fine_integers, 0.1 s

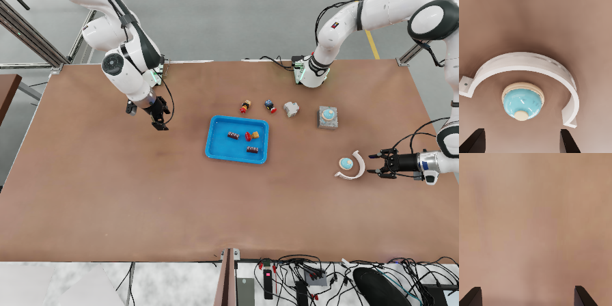R 392 -285 192, 0 12 -99, -100 -1 0, 84. L 584 695 106, -19 -51 -84, 94 -34 -1, 72. Camera 816 24 948, -33 -1 -94, 0 100 -1
39227,-28460,19223,-21761,21459,1343,8423,58432,69460,10563,22359,15741,-6727,7198

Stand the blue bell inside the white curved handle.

39225,-28476,19242,-21747,21457,1339,8441,57562,68757,11763,22071,15679,-6979,7141
